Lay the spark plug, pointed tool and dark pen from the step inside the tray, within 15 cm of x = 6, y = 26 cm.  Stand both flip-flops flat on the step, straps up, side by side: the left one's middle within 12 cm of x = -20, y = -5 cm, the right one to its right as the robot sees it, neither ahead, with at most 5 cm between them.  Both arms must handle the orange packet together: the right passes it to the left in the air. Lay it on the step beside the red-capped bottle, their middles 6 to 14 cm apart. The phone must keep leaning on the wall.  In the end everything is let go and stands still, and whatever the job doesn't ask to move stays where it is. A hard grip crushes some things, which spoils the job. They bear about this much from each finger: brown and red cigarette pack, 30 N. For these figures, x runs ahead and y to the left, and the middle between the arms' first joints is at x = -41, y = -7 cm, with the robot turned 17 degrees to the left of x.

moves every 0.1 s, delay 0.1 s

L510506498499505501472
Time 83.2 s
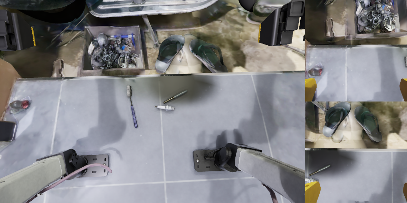C572 R569561308495585552600503505094 L422563306496588547600501506094

L520513495497511502472
L530518493497517504487
L535517491499520505500
L527510492501516505500
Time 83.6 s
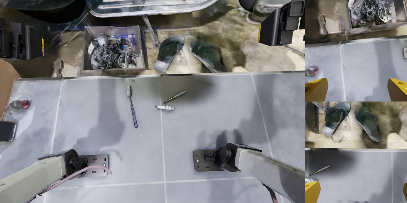C572 R569561308495585552600503505094 L431570304501591541600503492067

L527511492500516504500
L529514493500518505500
L526513494500516504500
L526513493500517503500
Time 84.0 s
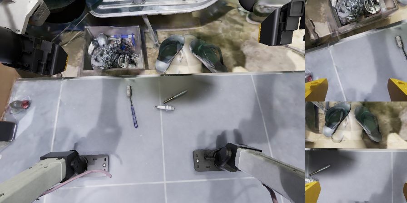C572 R569561308495585552600503505094 L441576301505593537596505473067

L529515492501518503500
L526512493501516503500
L528513492501517502500
L530515493501518502500
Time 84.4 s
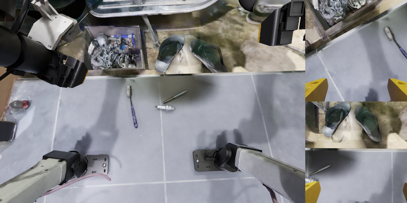C572 R569562308495585552600503505094 L450581299509593534590507457067

L526513493501516502500
L527514493501517502500
L530515493502519501500
L526513492501516501500
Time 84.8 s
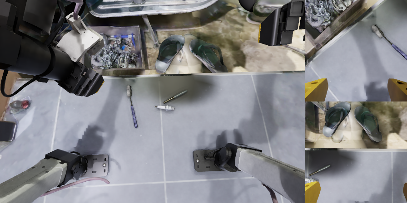C572 R569562308495585552600503505094 L461588296513594531580508440067

L527514491501517501500
L532516492502519500500
L527514493501517500500
L528516492501517500500
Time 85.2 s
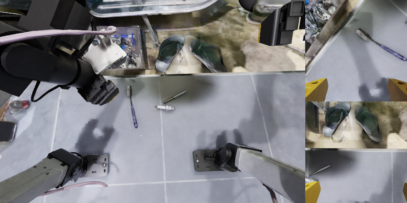C572 R569562308495585552600503505094 L470593293517594528567510426067

L533519493501519500500
L529518492499517500500
L529520491499518500500
L533520491500520499500
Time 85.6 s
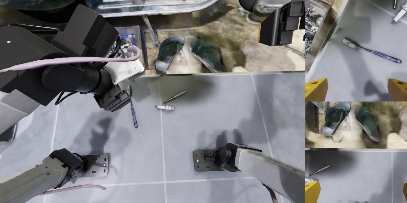C572 R569562308495585552600503505094 L479599291521594526554511416067

L530518490500518499500
L530519489499519499500
L534520489500520498500
L530518489500518498500
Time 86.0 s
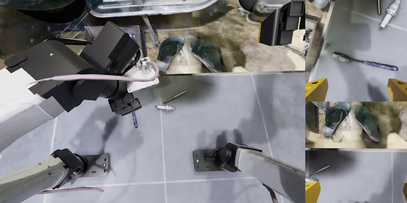C572 R569562308495585552600503505094 L489605289526594524537513408067

L530520487499519499500
L533520488500521498500
L530518489500519498500
L527521488500519498500
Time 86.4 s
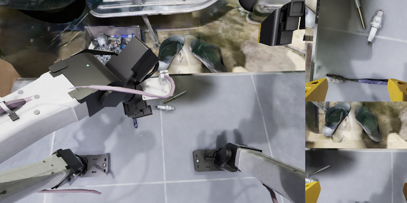C572 R569562308495585552600503505094 L499611286530593519519514403067

L527520490501519498500
L526521489500519498500
L517515490499514499500
L513513492499510498500
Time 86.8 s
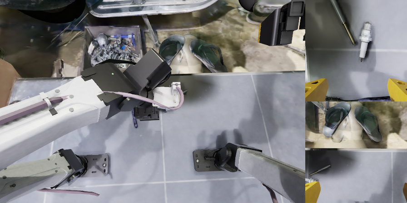C572 R569562308495585552600503505094 L505617284534593516504515401067

L513512495499508497500
L512515494499508498500
L510514493498507499500
L509512493498507499500
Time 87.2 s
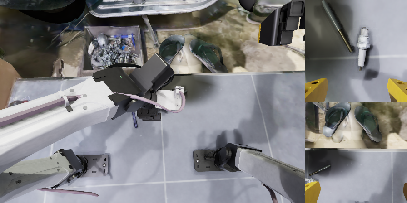C572 R569562308495585552600503505094 L508621284535592515499516401067

L509510494499506498500
L509510494499506498500
L509510493498506499500
L508509494498505499500
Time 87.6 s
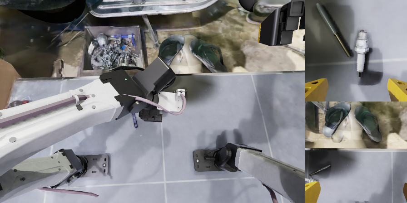C572 R569562308495585552600503505094 L509623285536592514496517402067

L507506494498504498500
L506503495499504498500
L505502494498504498500
L505502494498503498500
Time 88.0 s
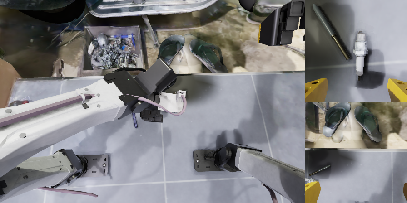C572 R569562308495585552600503505094 L510624284536592514494517402067

L505502494498503498500
L505502494498503498500
L504502495
L502502496
